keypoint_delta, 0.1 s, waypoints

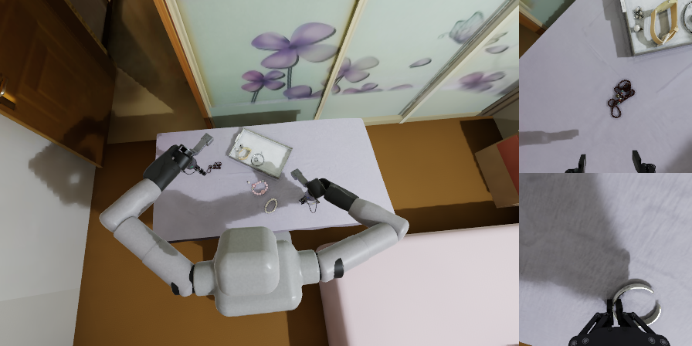R 229 1275 280, 0 100 0, 88 0 48, 4. L -324 1169 421, -3 99 15, 81 11 -57, 69. Camera 1285, -1 95 32, 100 1 0

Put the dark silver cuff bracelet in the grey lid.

R500495499504500501496500497 L500500500504500498496500502
